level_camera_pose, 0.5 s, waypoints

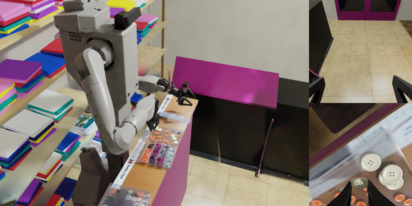R -14 1265 1556, 0 100 0, 81 0 58, 21. L 247 1151 1707, 87 36 -33, -35 -1 -94, 89. Camera 1294, 0 56 83, 100 0 0
R497816639500600500581500558021 L562788677587536467465499406089

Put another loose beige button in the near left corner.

R496818639500600500582500557040
